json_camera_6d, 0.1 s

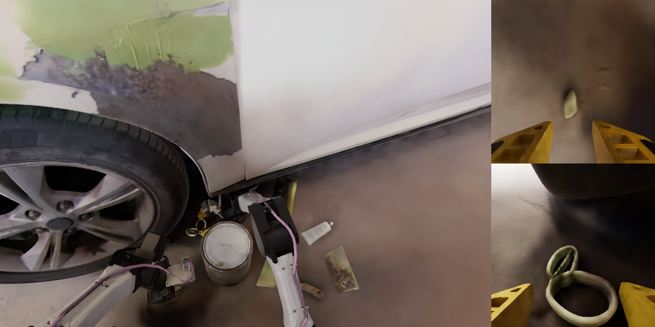R -159 227 920, -91 41 7, -27 -72 65, 70. L -227 379 762, 21 59 78, 29 73 -62, 33. Camera 872, 3 -65 -76
{"right": {"position": [-0.159, 0.227, 0.920], "rotation": [-0.315, -0.569, -0.760, -0.266, -0.715, 0.646], "gripper": 0.070}, "left": {"position": [-0.227, 0.379, 0.762], "rotation": [0.933, -0.361, 0.017, 0.292, 0.726, -0.622], "gripper": 0.033}}

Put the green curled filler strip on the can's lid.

{"right": {"position": [-0.159, 0.228, 0.923], "rotation": [-0.337, -0.557, -0.759, -0.258, -0.720, 0.644], "gripper": 0.048}, "left": {"position": [-0.228, 0.379, 0.762], "rotation": [0.933, -0.360, 0.018, 0.292, 0.726, -0.623], "gripper": 0.032}}
